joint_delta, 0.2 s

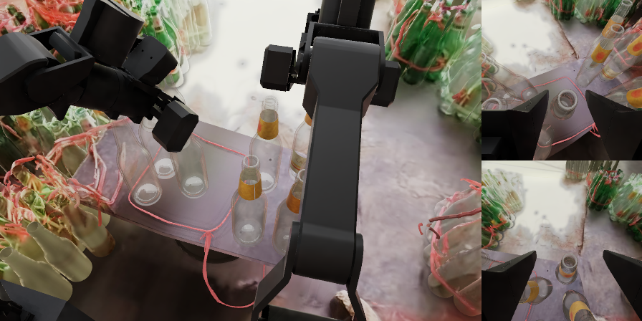R joints 4 95 97 -45 0 0, 459 -195 286, 73 6 -68, 8 -100 0, 86. L joints -30 86 84 -45 1 0, 355 22 255, 58 -35 -73, -50 -86 1, 48. Camera -13 -195 696, 55 16 -82, 29 -96 0

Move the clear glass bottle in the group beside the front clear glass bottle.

L501500476524501501500
